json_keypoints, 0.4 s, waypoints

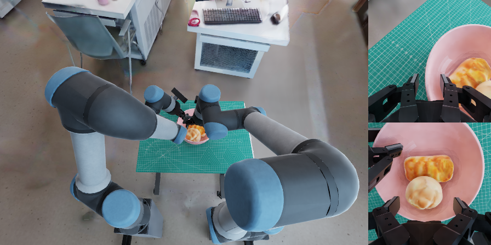R 386 -13 130, 2 10 -100, -18 -98 -10, 85. L 495 53 81, 21 -47 -86, -77 -62 15, 36. Camera -94 49 1002, 51 0 -86, 4 -100 2
{"right": {"points": [383.5, -24.4, 249.2, 395.1, 38.4, 134.9, 376.4, -64.0, 124.6]}, "left": {"points": [470.5, 108.8, 184.1, 473.9, 35.5, 85.2, 516.8, 69.9, 76.8]}}

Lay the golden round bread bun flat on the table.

{"right": {"points": [383.4, -24.3, 249.2, 395.0, 38.4, 134.8, 376.4, -64.0, 124.6]}, "left": {"points": [472.6, 105.8, 178.2, 489.4, 43.6, 76.4, 504.6, 56.2, 73.3]}}
